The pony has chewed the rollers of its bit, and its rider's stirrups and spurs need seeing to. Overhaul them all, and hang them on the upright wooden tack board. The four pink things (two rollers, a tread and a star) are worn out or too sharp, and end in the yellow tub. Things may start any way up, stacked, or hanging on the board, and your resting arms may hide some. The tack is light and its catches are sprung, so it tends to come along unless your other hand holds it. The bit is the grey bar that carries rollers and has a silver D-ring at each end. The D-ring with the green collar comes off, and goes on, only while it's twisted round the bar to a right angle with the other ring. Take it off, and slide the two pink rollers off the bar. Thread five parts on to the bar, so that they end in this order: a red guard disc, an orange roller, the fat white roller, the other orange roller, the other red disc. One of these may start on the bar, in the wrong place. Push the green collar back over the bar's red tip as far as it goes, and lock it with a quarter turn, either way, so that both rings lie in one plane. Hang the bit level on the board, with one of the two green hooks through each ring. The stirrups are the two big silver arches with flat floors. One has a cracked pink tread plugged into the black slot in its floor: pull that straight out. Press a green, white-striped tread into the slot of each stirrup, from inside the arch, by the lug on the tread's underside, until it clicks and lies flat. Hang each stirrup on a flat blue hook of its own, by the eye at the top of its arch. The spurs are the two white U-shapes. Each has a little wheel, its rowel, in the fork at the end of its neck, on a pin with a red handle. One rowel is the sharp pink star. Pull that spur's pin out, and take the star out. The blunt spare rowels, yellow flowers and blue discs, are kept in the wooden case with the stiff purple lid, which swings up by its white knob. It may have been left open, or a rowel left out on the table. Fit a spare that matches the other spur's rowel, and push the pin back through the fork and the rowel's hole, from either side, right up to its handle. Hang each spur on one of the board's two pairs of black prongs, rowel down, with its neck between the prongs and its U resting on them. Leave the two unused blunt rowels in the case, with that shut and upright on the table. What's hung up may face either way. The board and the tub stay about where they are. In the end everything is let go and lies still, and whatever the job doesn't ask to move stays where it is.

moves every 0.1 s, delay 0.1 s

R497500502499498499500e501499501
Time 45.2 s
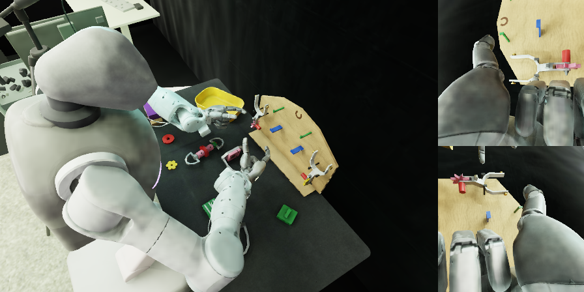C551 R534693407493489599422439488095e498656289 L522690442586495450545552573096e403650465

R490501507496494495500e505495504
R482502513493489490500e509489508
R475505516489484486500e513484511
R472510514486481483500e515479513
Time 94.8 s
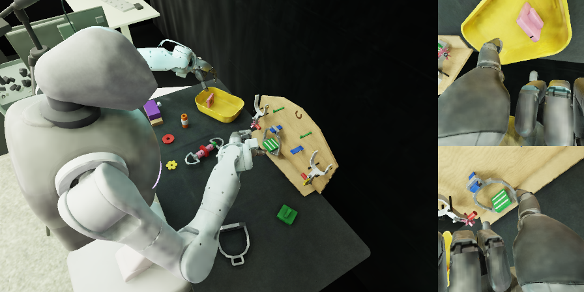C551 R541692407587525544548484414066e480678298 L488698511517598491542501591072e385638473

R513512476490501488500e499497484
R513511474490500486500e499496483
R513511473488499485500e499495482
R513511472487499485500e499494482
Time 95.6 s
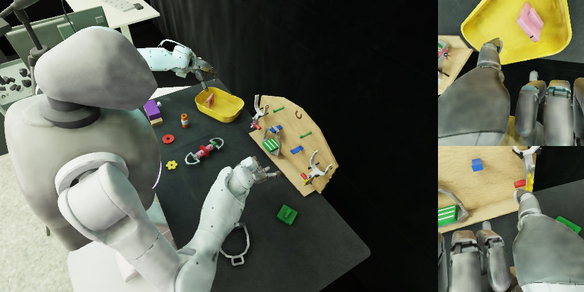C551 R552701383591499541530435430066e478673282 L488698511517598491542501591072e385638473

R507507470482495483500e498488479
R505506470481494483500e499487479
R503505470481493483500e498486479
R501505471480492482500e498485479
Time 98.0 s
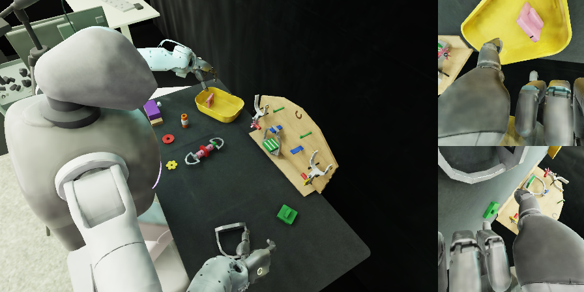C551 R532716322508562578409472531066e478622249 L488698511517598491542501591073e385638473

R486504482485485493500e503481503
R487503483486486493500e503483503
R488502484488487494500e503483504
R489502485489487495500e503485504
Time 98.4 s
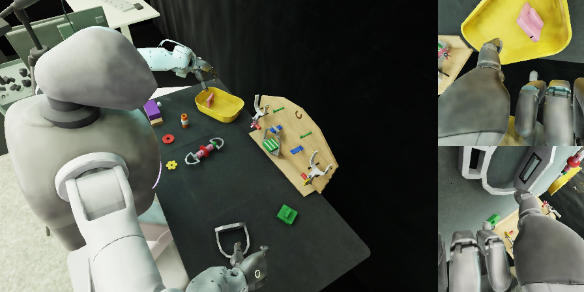C551 R526717314500578562402488514066e479613251 L488698511517598491542501591073e385638473

R490501486489488495500e503486504
R490501487490489496500e503487505
R491501488492490496500e503489504
R493500489493491497500e502491504
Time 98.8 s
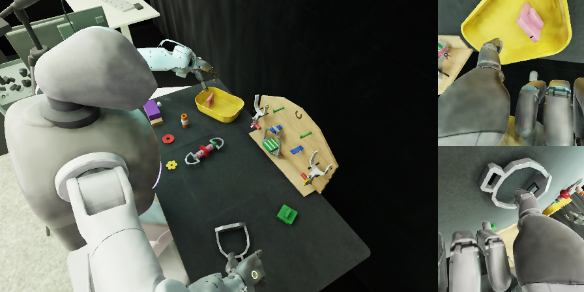C551 R520718308495588546400497494066e481607253 L488698511517598491542501591073e385638473

R494500491494492498500e502491504
R494500493495494498500e502493503
R496500494496495498500e501495502
R497500496498496499500e501497502
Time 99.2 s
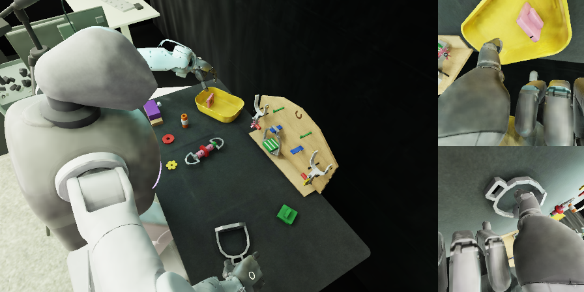C551 R518718304493592538401499483066e482603254 L488698511517598491542501591073e385638473

R498500498e501498501
Re500499500
hold
hold
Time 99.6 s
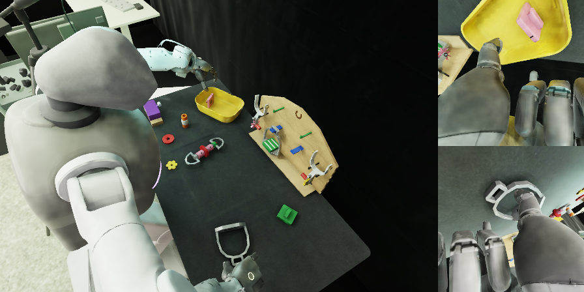C551 R517718303493593537402500481066e482603254 L488698511517598491542501591073e385638473

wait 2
R500505502499500499492
R499510503500500499492
R498511504
R499511504
R499511504
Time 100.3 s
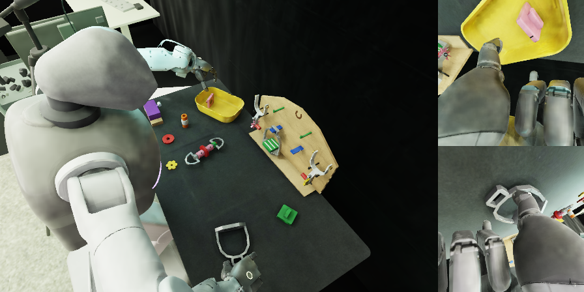C551 R517722305494593537402501481061e481607253 L488698511517598491542501591073e385638473

R498511505
R498510504
R499510503
R499509503
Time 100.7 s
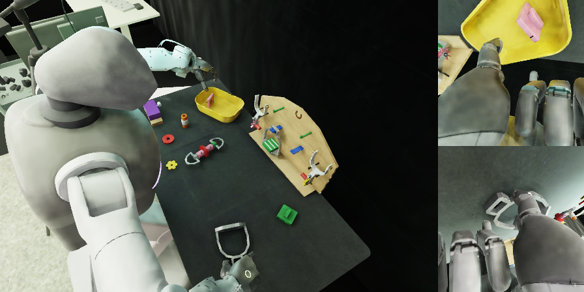C551 R516727306494593537402501481061e481612252 L488698511517598491542501591073e385638473

R499507503
R500503501500500500460
R500501500500500500460
R501500499500500500463e497504497
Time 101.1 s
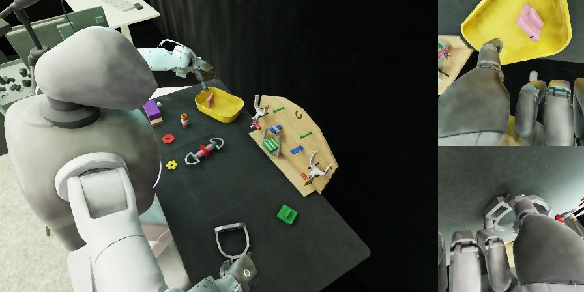C551 R516728307493593537402501480040e480615251 L488698511517598491542501591073e385638473

R499498500500500500463
R500498501500500500463
R500496500
R500493500
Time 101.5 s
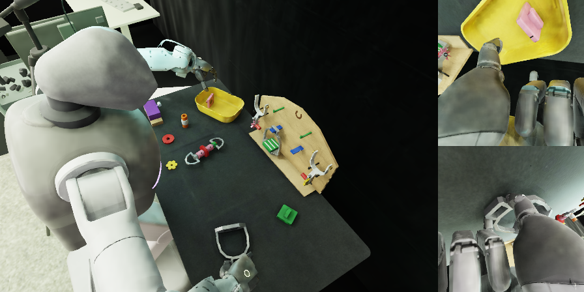C551 R515728307493593537402500481040e479615250 L488698511517598491542501591073e385638473

R501491500
R501491500
R501477500
R500463501
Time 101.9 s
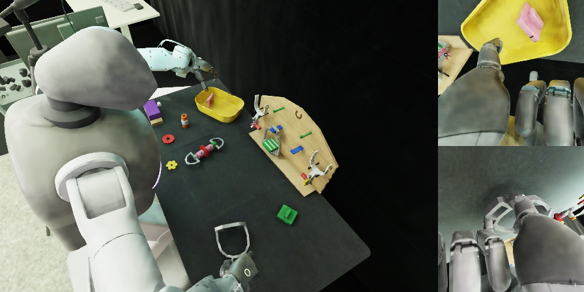C551 R515723307493593537402500481040e480609252 L488698511517598491542501591073e385638473

R501460500
R501460499
R501477500
R501495500e494498497
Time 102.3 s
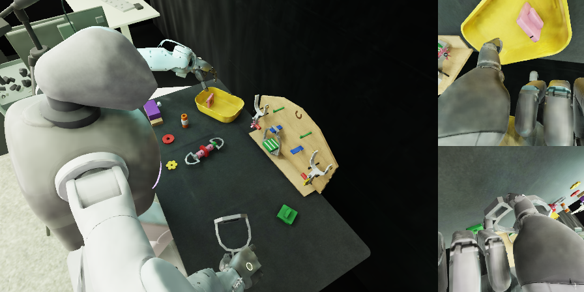C551 R515708307493593537402500480040e479593256 L488698511517598491542501591073e385638473

Re495503495
hold
hold
hold
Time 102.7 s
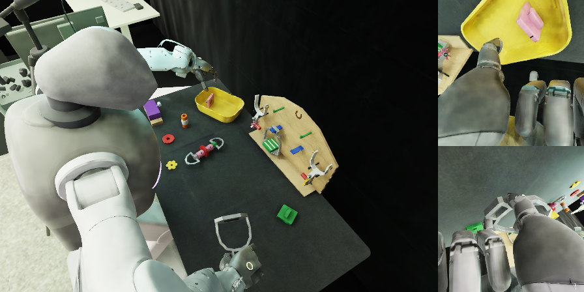C551 R515707307493593537402501481040e478593255 L488698511517598491542501591073e385638473

R501500501e500501500
R502500504502502501490e500502499
R503500507504503501490e500505498
R504499511505505502490e501507497
R506498514507507503490e501509496
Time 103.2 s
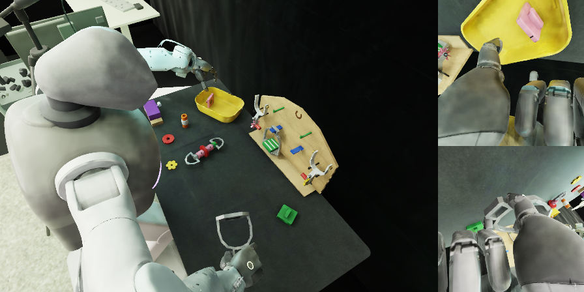C551 R516707309493591541401500484040e478595255 L488698511517598491542501591073e385638473

R507499517509508503490e501512496
R509499520510509504490e501515495
R510498521512510505490e501517495
R511496523513511506490e501518495
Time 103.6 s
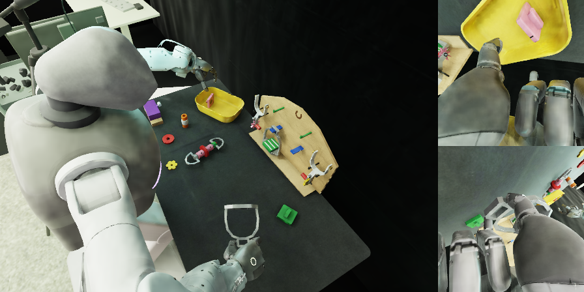C551 R520707317494584554400495497040e478600253 L488698511517598491542501591073e385638473

R511495525514512506490e500520495
R512494527516513507490e500523495
R514493527517514508490e500524496
R514492527518515510490e500525497
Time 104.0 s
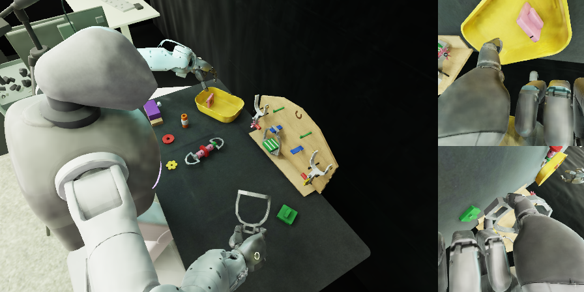C551 R525704328499569572402483515040e478610251 L488698511517598491542501591073e385638473

R514491527519515511490e500527497
R515490527520515511490e499528498
R516488526521515512490e499529500
R516488525522516513490e499529501
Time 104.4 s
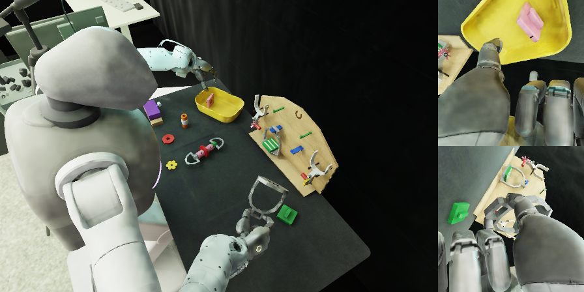C551 R532700339509546589413460529040e478622250 L488698511517598491542501591073e385638473

R516487524523516514490e498531503
R516488522523515515490e496532503
R515490520523515516490e496532505
R515488519524515516490e496531507
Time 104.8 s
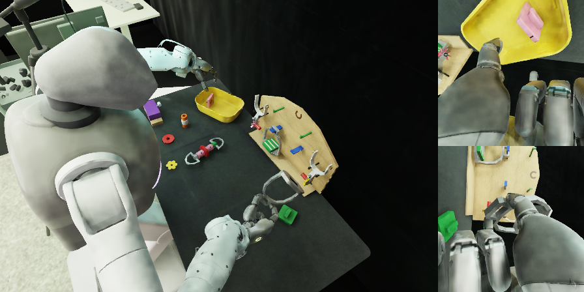C551 R540695349525517595433432529040e477635251 L488698511517598491542501591073e385638473

R514488518525515517490e496530508
R513489516525514518490e495530510
R513490515524513518490e495529511
R511492515524513518490e495529513
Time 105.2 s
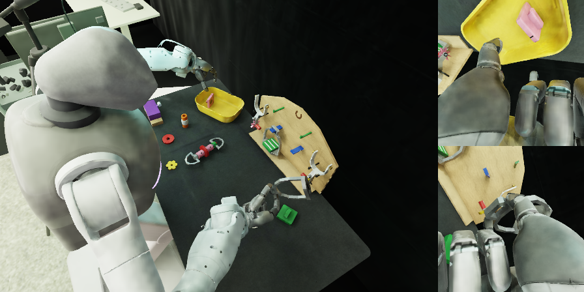C551 R546691356545491589460409511040e475648255 L488698511517598491542501591073e385638473

R510492514524512518490e494528514
R509493513524511518490e493526514
R508493513524510518490e493525516
R506494513523509519490e493524516
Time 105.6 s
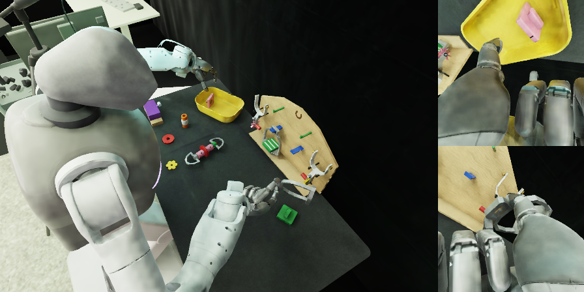C551 R550688362565477572487403481040e472660261 L488698511517598491542501591073e385638473

R505495512522509519490e493522517
R504496512521508518490e493520517
R503496512521507517490e493519517
R502496512520506516490e493517517
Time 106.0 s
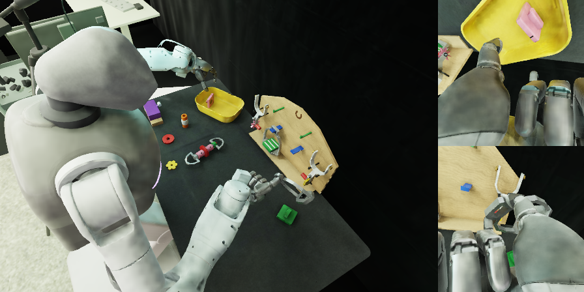C551 R552687367580477555510414449040e469670268 L488698511517598491542501591073e385638473

R501496512518505516490e494515516
R500496511517505515490e494514515
R499496510516504513490e494512514
R499496509515503512490e494510513
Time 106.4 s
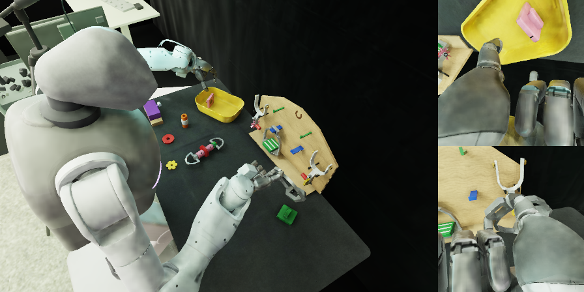C551 R552686372589484543524436427040e467676275 L488698511517598491542501591073e385638473

R500496508513503511490e495509512
R500496508511502509490e496508511
R499497507509501508490e497506509
R499497505507501506490e497504507
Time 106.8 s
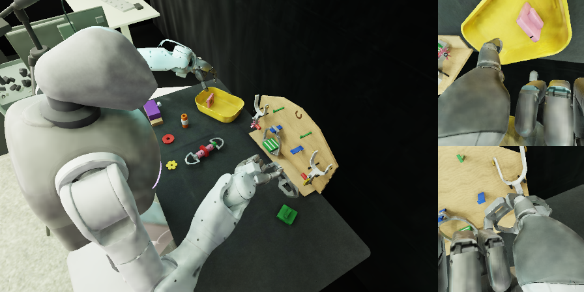C551 R552684376592490538529453417040e465680280 L488698511517598491542501591073e385638473

R499498503505501504490e498503505
R500499502503501503490e499502503
Re500501501
hold
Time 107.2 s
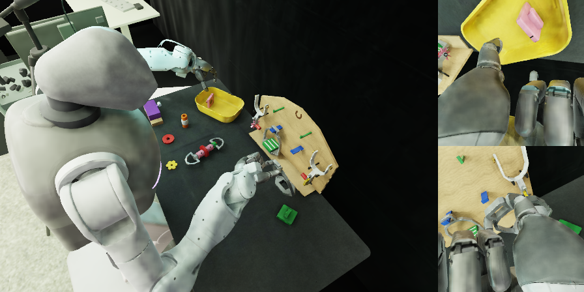C551 R551684377593494536531462413040e464681282 L488698511517598491542501591073e385638473

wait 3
R502502502501499502490e502500501
R506510510503497506490e509499506
R511517519505496512490e518498513
R515519525507495516490e524496518
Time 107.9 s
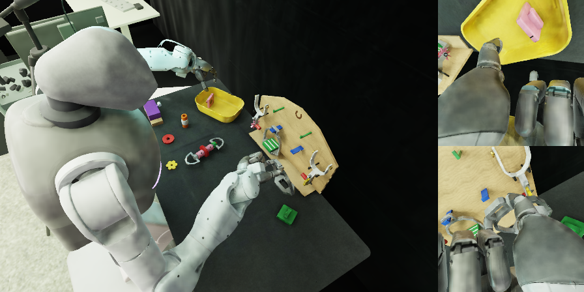C551 R554687380592500538536467413040e467681284 L488698511517598491542501591073e385638473

R517517527508494518490e527493520
R517511526509494518490e527491520
R517505522509496515490e524490518
R514501516508498511490e518491514
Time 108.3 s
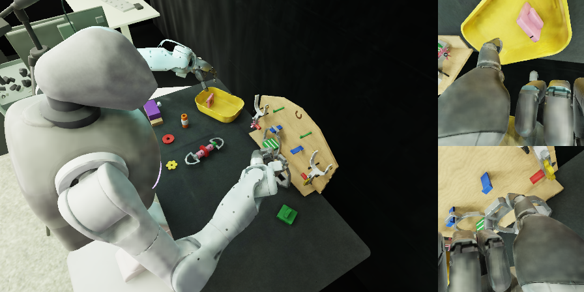C551 R561694391587519546548490413040e478678292 L488698511517598491542501591073e385638473

R508499510505498507490e511494508
R502499504502499502490e504498503
hold
hold
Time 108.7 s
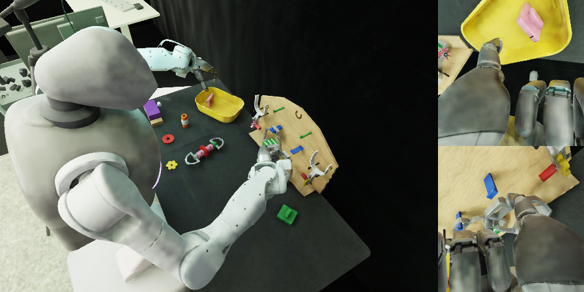C551 R564694394584523549550500414040e483676296 L488698511517598491542501591073e385638473

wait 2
R501500501
R503500502
R503499503
R502499503e509492497
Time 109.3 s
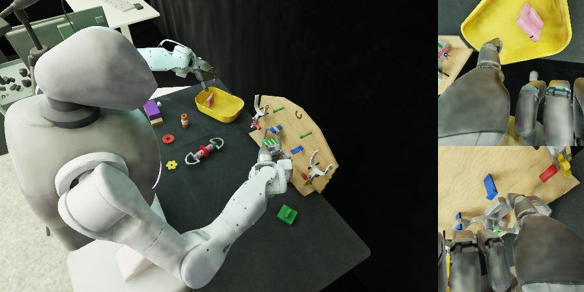C551 R565694395584522549550500413040e483675296 L488698511517598491542501591073e385638473

R503500502e510491496
R505499500499500500490
R503499502
R501499502
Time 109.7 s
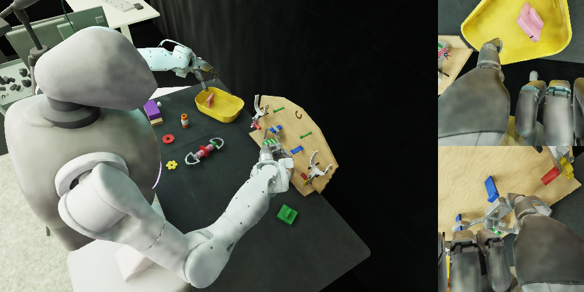C551 R566694396584523549550499414040e486673296 L488698511517598491542501591073e385638473

R501500502
R503500502e507494499
R503500502e508493498
R504499501
